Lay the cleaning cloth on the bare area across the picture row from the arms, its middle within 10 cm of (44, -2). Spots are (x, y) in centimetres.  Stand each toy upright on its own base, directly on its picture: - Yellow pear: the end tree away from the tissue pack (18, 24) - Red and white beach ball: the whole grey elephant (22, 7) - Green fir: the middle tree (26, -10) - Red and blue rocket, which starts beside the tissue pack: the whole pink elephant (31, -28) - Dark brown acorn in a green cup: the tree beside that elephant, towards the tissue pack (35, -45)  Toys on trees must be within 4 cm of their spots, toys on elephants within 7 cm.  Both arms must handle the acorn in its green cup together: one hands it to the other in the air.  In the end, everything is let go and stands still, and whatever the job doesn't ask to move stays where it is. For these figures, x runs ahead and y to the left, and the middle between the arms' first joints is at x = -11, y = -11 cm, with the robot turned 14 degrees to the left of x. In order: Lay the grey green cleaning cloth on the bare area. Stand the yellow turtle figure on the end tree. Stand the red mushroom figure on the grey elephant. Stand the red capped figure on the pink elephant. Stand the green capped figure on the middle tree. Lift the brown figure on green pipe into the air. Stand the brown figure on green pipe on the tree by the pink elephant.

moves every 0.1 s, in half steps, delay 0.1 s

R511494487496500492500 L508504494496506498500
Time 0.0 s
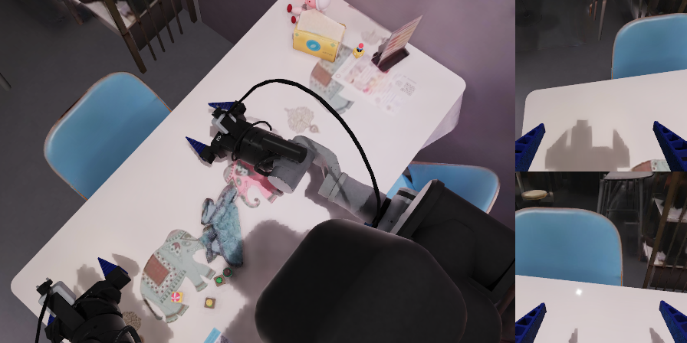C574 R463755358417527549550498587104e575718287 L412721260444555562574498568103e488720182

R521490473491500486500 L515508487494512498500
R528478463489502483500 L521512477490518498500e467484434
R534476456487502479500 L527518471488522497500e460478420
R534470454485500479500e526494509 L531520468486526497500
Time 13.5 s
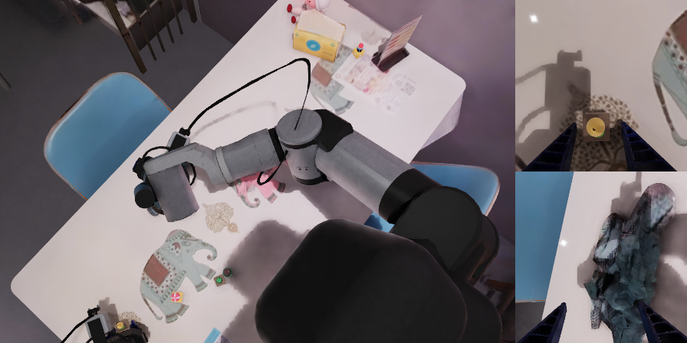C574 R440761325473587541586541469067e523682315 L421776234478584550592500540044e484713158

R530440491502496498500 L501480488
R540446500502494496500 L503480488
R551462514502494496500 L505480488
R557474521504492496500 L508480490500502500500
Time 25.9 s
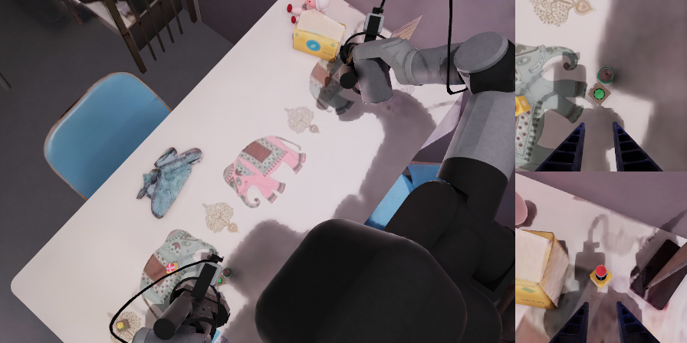C574 R572759412514571569598499480027e595657336 L476758255516591539593500463028e467710167

R500504498
R500504498
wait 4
R503512512 L502516506
R503526524 L505532514
R508532532 L507546516
R508534536 L507550518
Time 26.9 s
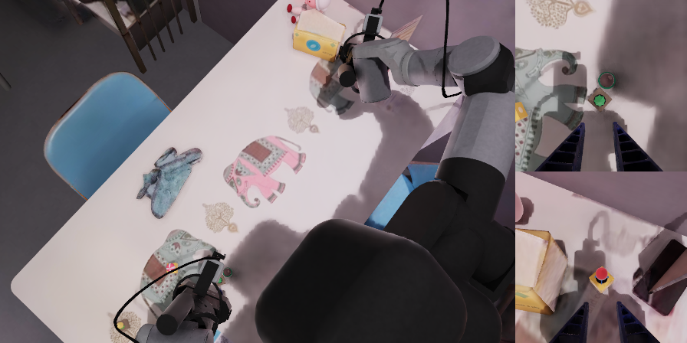C574 R572764415514571569598499481027e594661336 L477762257516590540593501462028e469711168

R510532536 L507548516
R508528534 L507544514
R507520530 L507536512
R505518526 L504530510
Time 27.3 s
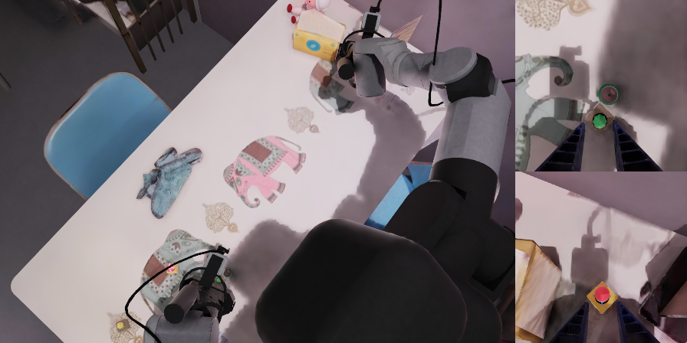C574 R574770421514571569598499481027e589669336 L478771260516590540593500463028e471713170

R503508516502502500473 L502516504500500500472
R500500506502500500473 L498506500500500500472
R500498502502500500484 L498502500500500500486
R500498500500500502484 L498502498498500500487
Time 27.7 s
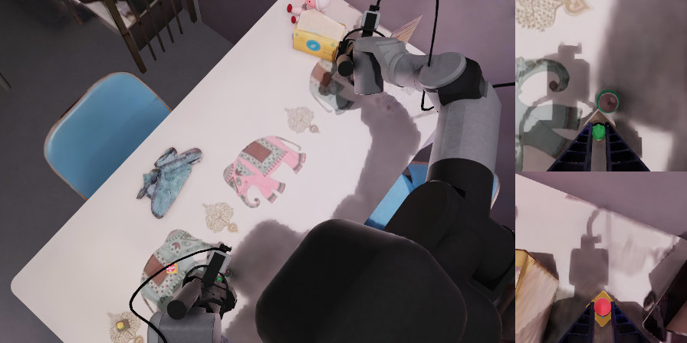C574 R574772424514571569598500480016e587672336 L479774262516590540593500462014e472713171

R500500500500500500484 L498502498498500500487
R500484502 L496486496
R500470502 L496470494
R498468504 L490460496
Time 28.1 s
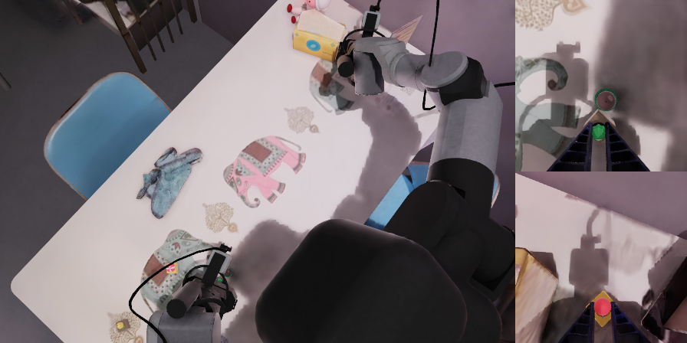C574 R575771423514571569598499480016e587671336 L479772261516591539592499462014e472713172

R496478502 L490464496
R496484500 L490470496
R498486502 L492476496
R500488502 L494482496
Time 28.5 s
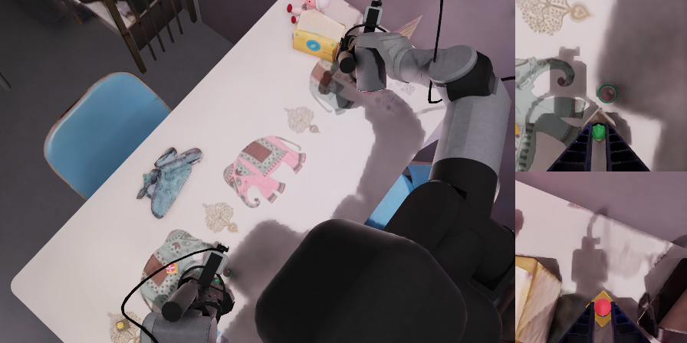C574 R574767423514571569598499480016e589667337 L478765260516591539592500462014e470712172

R500492502 L494484498
R500494502 L494486498
R500496502 L494486498
R500496502 L494488496
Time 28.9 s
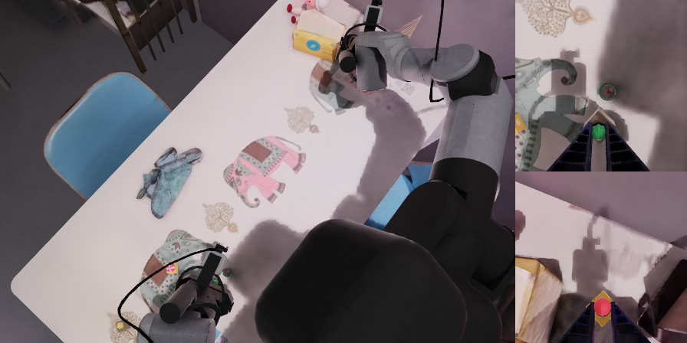C574 R574767423514571569598499481016e589667337 L478762260516591539592500462014e468712172

R500496504 L494488498
R500496504 L494492498e484490495
R500496502 L494496498e484490495
R498496502
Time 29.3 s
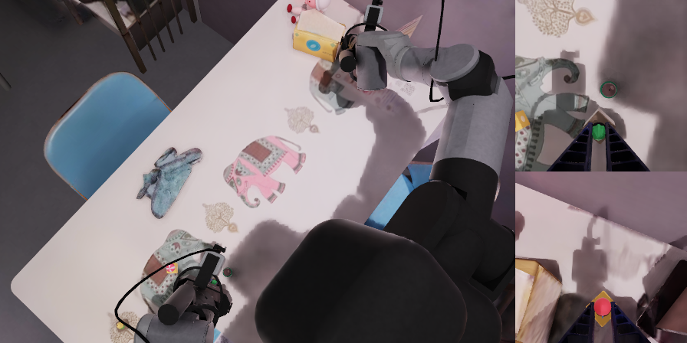C574 R574766423514571569598499480016e589667337 L477760259516591539593500462014e467711172

R498496502
R500496502
R498496502
R498496502
R500496502
R500496502
R498496502
R500496502
R500496502
R500496504
R500496504
R500496502
R498496502
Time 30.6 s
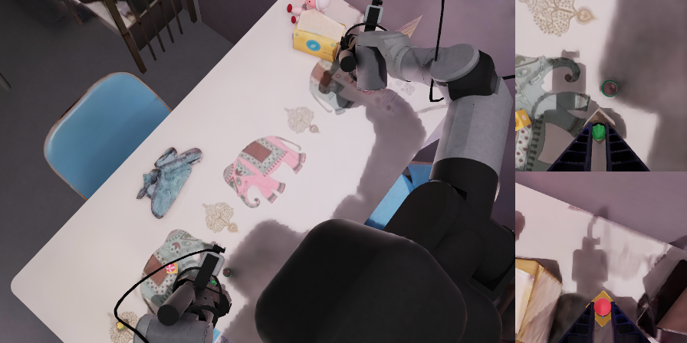C574 R574766423514571569598499480016e589666337 L477760259516591539593500462014e466710172

R498496502
R500496502
R500496502
R500496502
R500496502
R500496502
R500496502
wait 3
R485500485500494500490 L500500510500498500490
R470500467500486500490 L501500520500496500490
R460504452498482500490 L501500528500494500490
R457504446498480500490 L499502530500494500490
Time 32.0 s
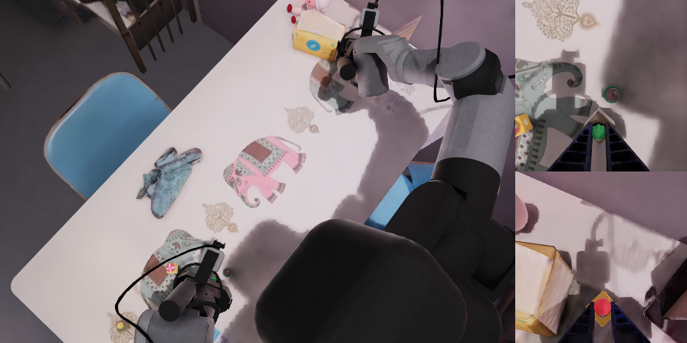C574 R570766420510570571599500487016e591664337 L477760262515591540593500464014e466711174

R453502442498478502490 L500502534500494500490
R455504442498478500490 L500502534500494500490
R455504444498480500490 L500500534500494500490e489498531
R455504442498480500490 L498502532500494500490e487496531
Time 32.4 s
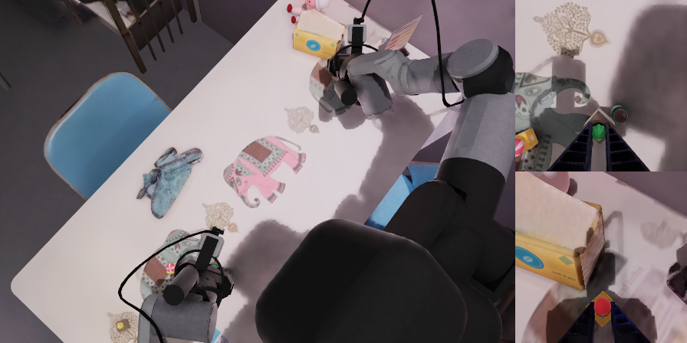C574 R561766409499570571600500502016e595661336 L477760269514590541595500469014e466712181

R457502444500480500490 L498502534500494502490
R455502444500480500490 L500502534498492502490
R455502444498478500490 L502500532498494500490
R455502444498478500490 L500502532500494500490
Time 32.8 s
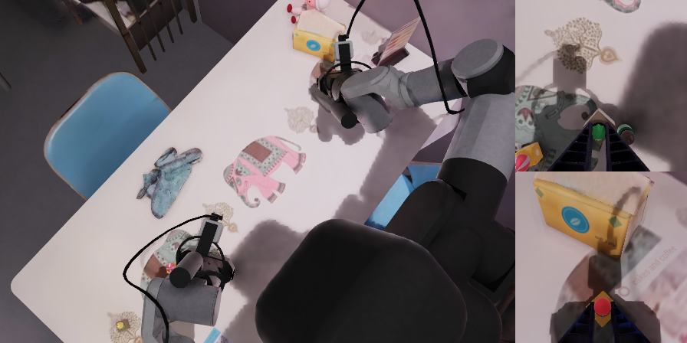C574 R551766397488570570599500517016e597661335 L477760276511591541596500474014e465712188

R459504444500480500490e512510493 L500502532500494500490
R457504442500480500490e512514491 L502502534500494500490e492492532
R455506440498480500490 L500502534500492500490e490490533
R453504442498480500490 L498502534500494500490
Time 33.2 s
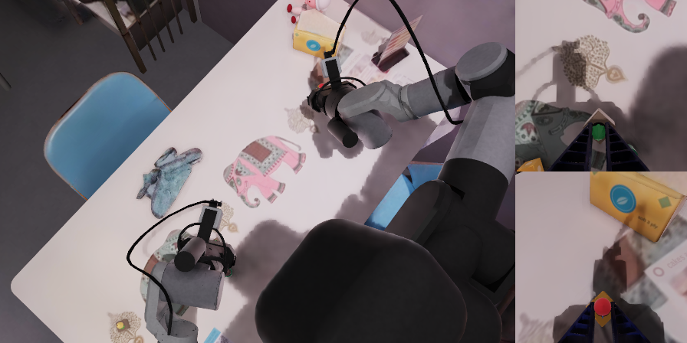C574 R542766387478570568595499532016e598662334 L477760283509590542598500479014e465711194

R453504442498480500490 L500500534500494500490
R453504440498478500490 L500500534500494502490
R453504440498478500490 L500502534500494502490
R453504442498480500490 L500502534500494500490e488484533
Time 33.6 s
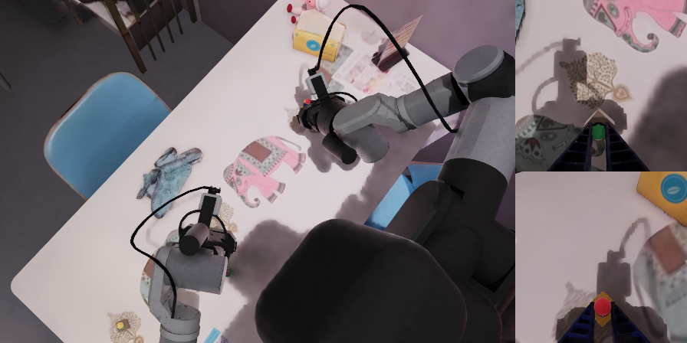C574 R533766375468570563589499546016e598663334 L476760290507590542599500483014e465710200

R453502442498480500490 L500506532498494500490e485482531
R453502442500478502490 L497510530498494502490
R453504442500478502490e500524494 L501518528
R455506440498480500490 L501522526500496500490
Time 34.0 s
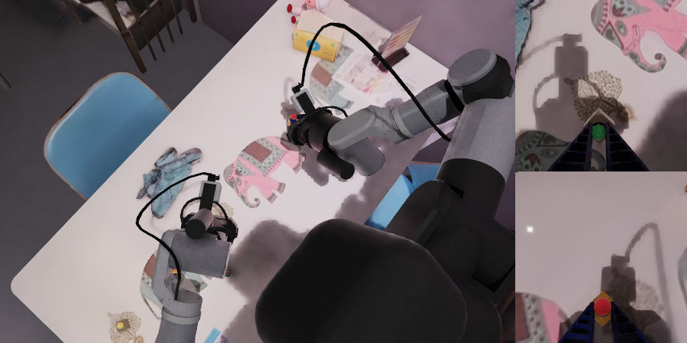C574 R523766364458570558581499559016e597666334 L476761297505590542599500488014e464708206

R455502442498480500490 L499528518e493490514
R453500442498478500490 L501528514e486488511
R453502442498480500490 L494530508
R455502446500480500490 L498526506
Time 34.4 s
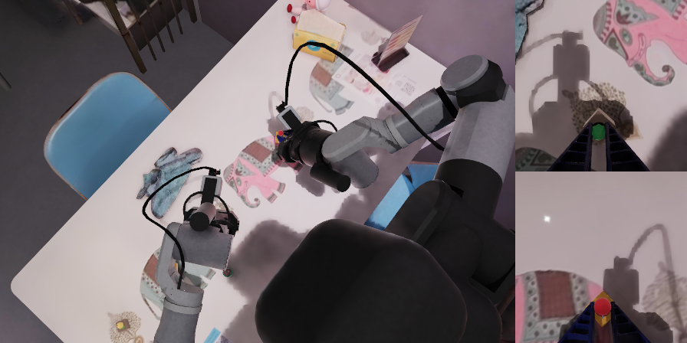C574 R514766353450571550571500571016e595670334 L476767301505590543599500489014e464707209

R470500465500488500490 L502516504
R479506471498492500490 L502514502
R476512469498490500490e496526492 L500516504e486490505
R476514469500492500490e496528490 L500518502e484486507
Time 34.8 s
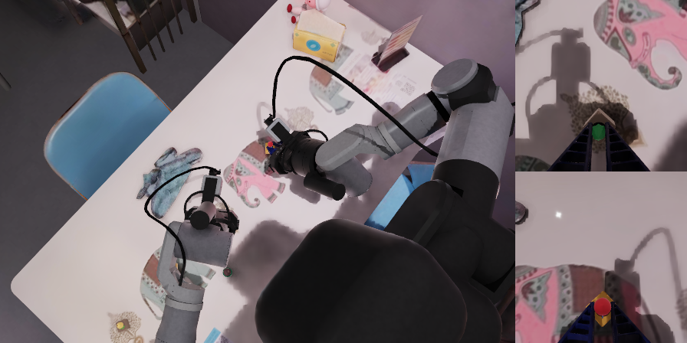C574 R508767345446571545564499577016e593673333 L477770302505590543599500489014e464707210

R483512479500496502490 L496512502
R489514485 L500510500
R494516490 L500508502
R496516490 L502506502
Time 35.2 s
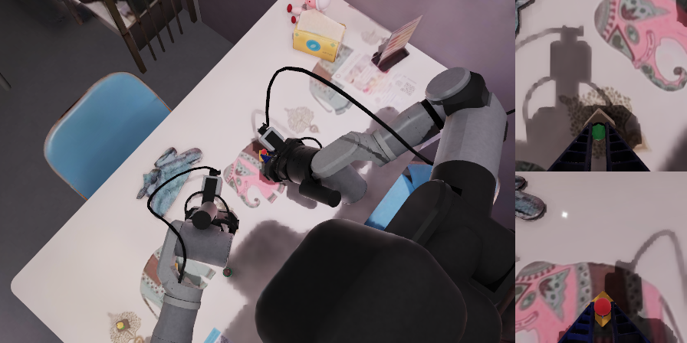C574 R504769342444570544561500579016e592678332 L476772302504590542599500489014e463705211

R496514492 L502506502e488490505
R498514492 L502506502e486488505
R498514492 L496506500
R498512492 L500506500
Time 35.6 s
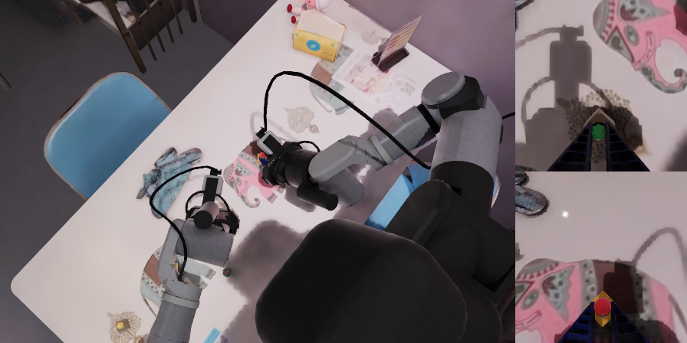C574 R503771340444570544561500579016e591680331 L476773303505590543599500489014e461704212

R498508496500498498528 L500504500500500500531
R500504498500498498528 L502502500500500500531
R500502498500500500522 L502502498500500500524
R500502498498500500505 L502502498500500500506e492492502
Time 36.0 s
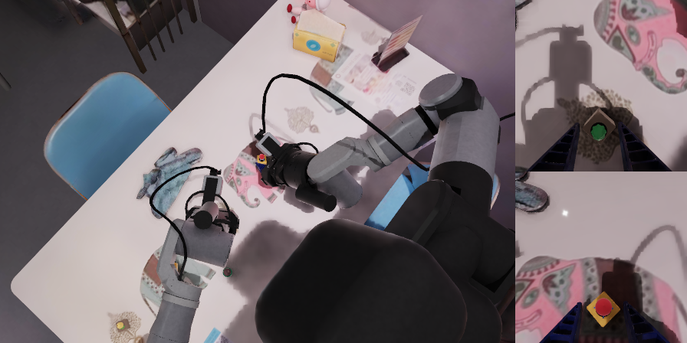C574 R503772340444570543561499579041e590681331 L476774303505590543599500489041e461704212

R500502498 Le492492504
R500502498
hold
hold
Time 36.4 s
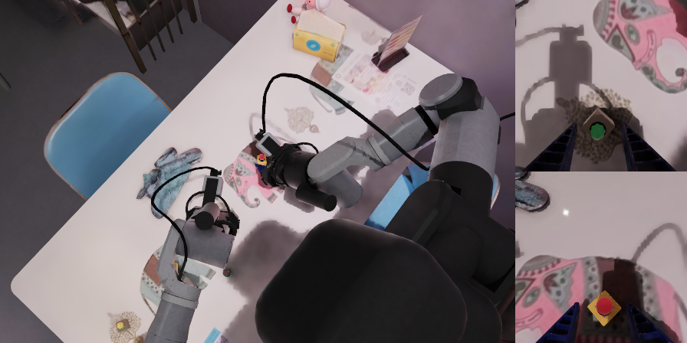C574 R503772340444571543561500579044e591680331 L476774303504590543599500489044e460703211

R514482489 L500486494
R527462479 L499472488
R531450470500486500500 L497460484
R529448469498470500500 L497456484
R523460475496464498500 L497462476504502500500
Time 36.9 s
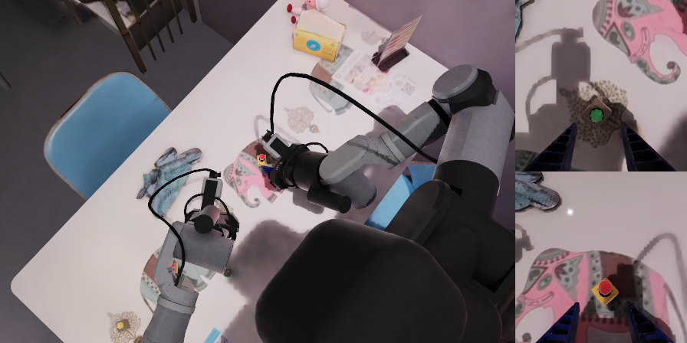C574 R508764336441571539555500584044e595673332 L476768300504591542599500489044e457702209

R515472481496464498500 L498468468508504498500
R509478486498464500500 L500482458510504496500
R507480488498464500500 L502490456514506497500
R508480492498464500500 L504498454514506497500
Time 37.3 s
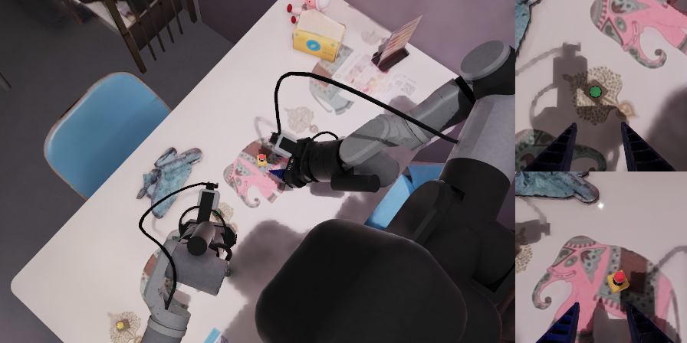C574 R510758331433572519530503595044e600658334 L476763293507588548599499486044e454702199

R508480494498464500500 L504502454516506495500
R510482494498464502496 L502502454516508495500
R508482496498464504500 L500502450514506497500
R508482496498466506500 L504500454514506497496
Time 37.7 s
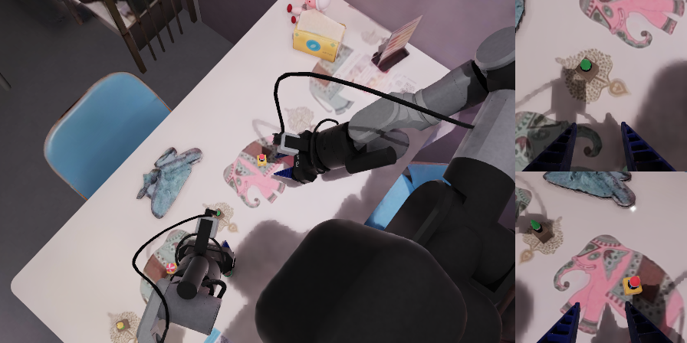C574 R512754328429570498502505600042e602649334 L477763283512581557598499481044e452702182

R508480496500466508500 L504502452514506497500
R510482496498466508500 L502502452516506495500
R508482498498468510500 L502502452516506495500
R506482496497468512500 L500502452514506497500
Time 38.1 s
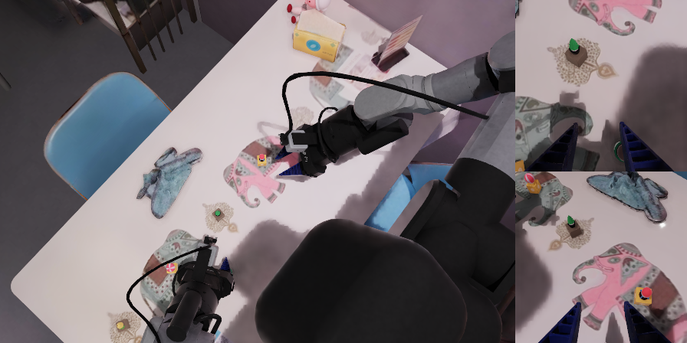C574 R513749326428566478475505597040e605649332 L478763273518574565597499475041e453698166

R508482494497468514500 L502502452514506497500
R506482496497468514500 L502504450514506495500
R506484496497470512500 L504506452512506495500
R500490502498482508500 L498508468506502498500
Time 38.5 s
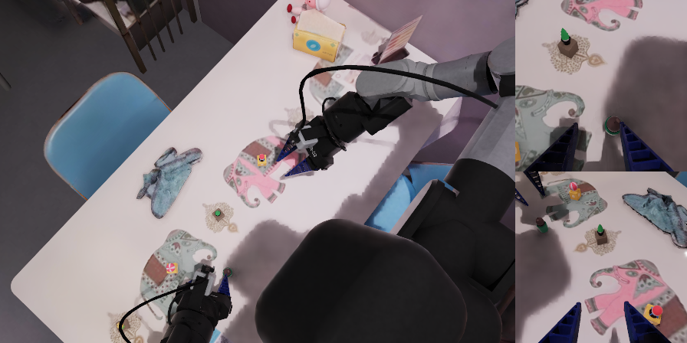C574 R515745323430558458452504587040e605653332 L478763264523565572595499470041e453691154

R500492500498486508495 L501506474504502498495
R502490494498484508495 L503502476506504500495
R500492498498486506500 L501506474506504500500
R500492498500488506500 L501504478506502498500
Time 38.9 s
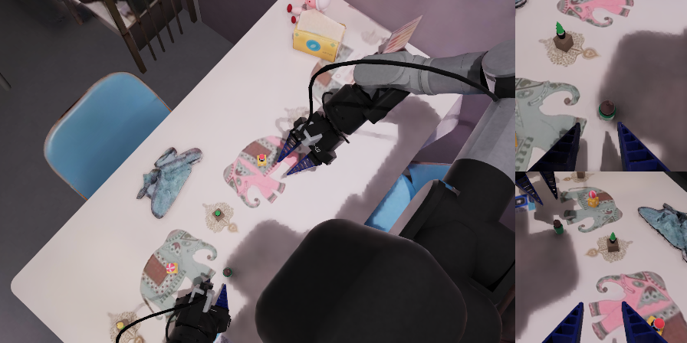C574 R515743323433554449441503581036e604656332 L478763259526561575595500468037e452686150

R500496500500492504500 L497504486
R500498500498494502500 L500504490502502500500
R500498498498494504500 L499502488
R500498496500494504500 L497504484502502500500
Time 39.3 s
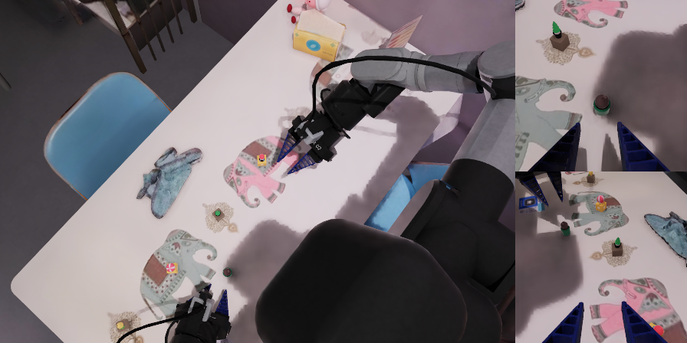C574 R516742322434552445436501577036e603658333 L479763256527559576594500467037e450682150

R500496498500494504500 L499502488504502500500
R500496498500494502500 L497504488
L500502492
hold
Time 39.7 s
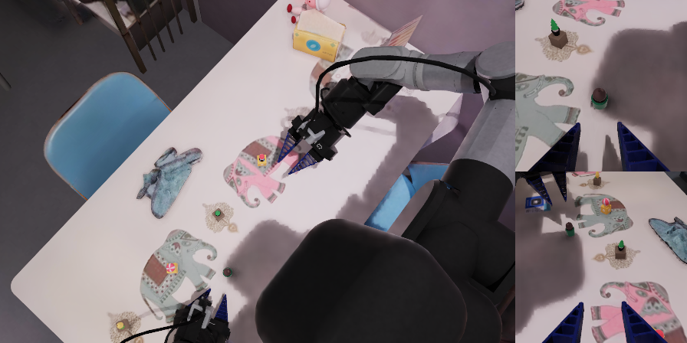C574 R516741322436551442433500574036e602659333 L479764254528557577594500466037e449680150

hold
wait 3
L503512514
L509522528
L514526537
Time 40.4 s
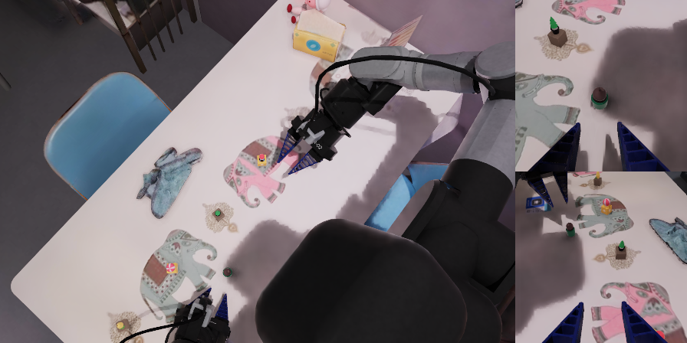C574 R516741322436550442433500574036e602659333 L479765255528558577594500466037e449682151

L512530539
L512528537
L510526536
L508522532
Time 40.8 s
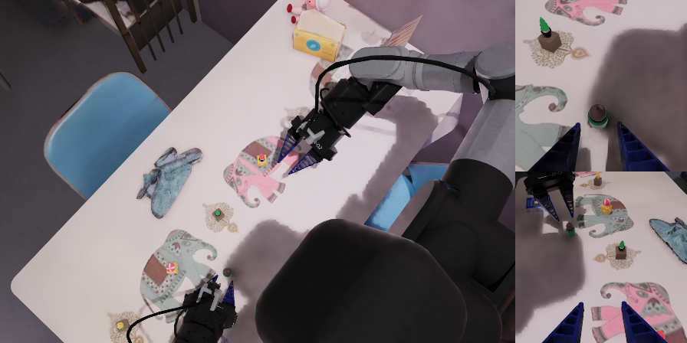C574 R516741322436550442433500574036e602659333 L482771263528558577594500466037e452691155

L507518526
L503510514502500500464
L500502506502500500464
L500502500500500500479
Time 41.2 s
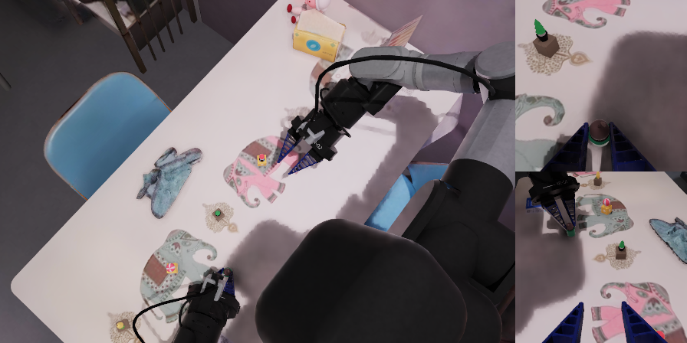C574 R516741322436550442433500574036e602659333 L483773267528557577594500466019e454695159

L502502498498500500484
L502502498498500500485
L502502500500500500485
L502480500
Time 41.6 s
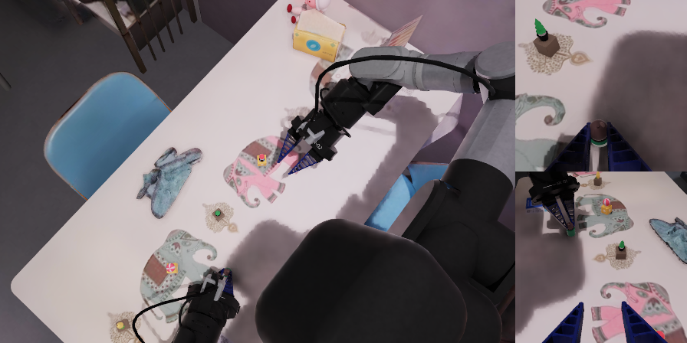C574 R516741322436550442433500574036e602659333 L483773267528557577594500466016e454695158

L500460500
L498450502
L500452502
L502472502
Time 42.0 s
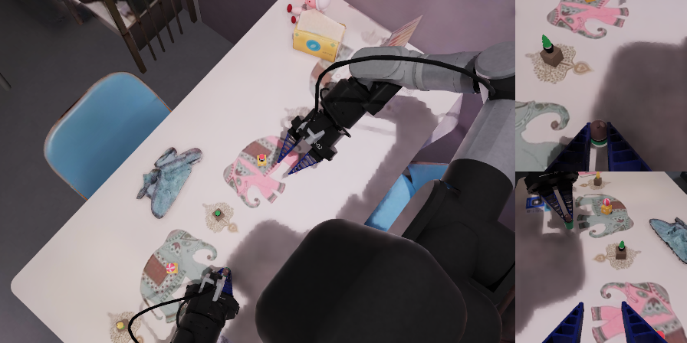C574 R516741322436550442433500574036e602659333 L483766267528557577594500466016e454693156

L502490502
hold
hold
hold
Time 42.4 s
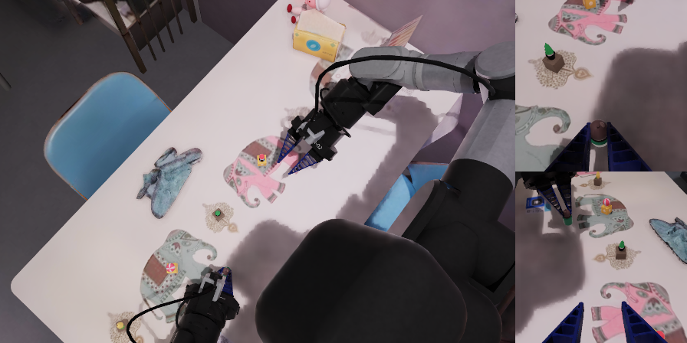C574 R516741322436550442433500574036e602659333 L483764267528557577594500466016e453692156

R494504496 L507494520500508500490
R488508491 L514488539500514500490
R483512485 L517484553500518500490
R481514481 L521486555500520500490
R479514479 L519484557500520502490
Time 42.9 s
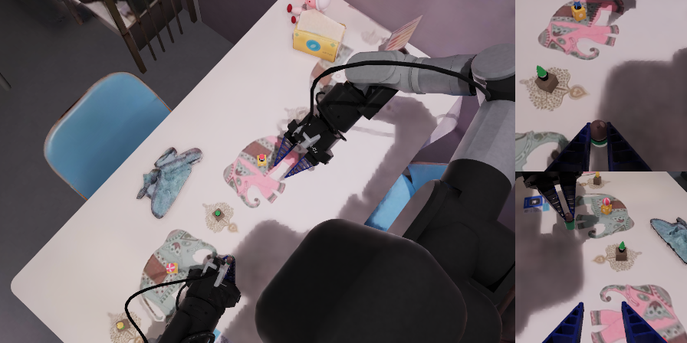C574 R513744320436551442433500574036e601661333 L486761275536557574590500457016e447691165

R479514481 L521486557500520500490
R479514481 L519486557500520500490
R479514479 L517486557500520502490
R479514479 L519486557500520502490
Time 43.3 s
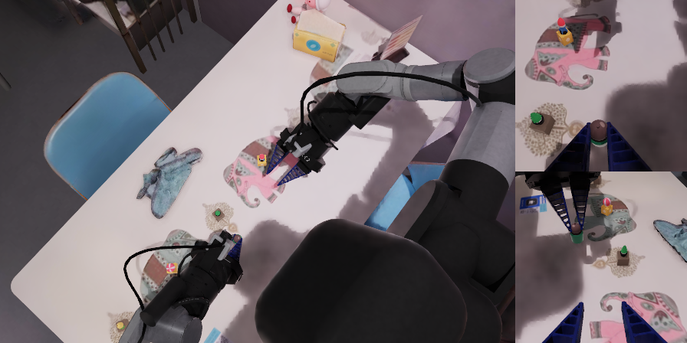C574 R509747316436551442433500574036e600665333 L491758287546557568583500444016e441688182

R479512481 L517486553500520500490
R487508489 L508492534500512500490
R490506490 L503492530500506502490
R490508490 L509494530500510500490
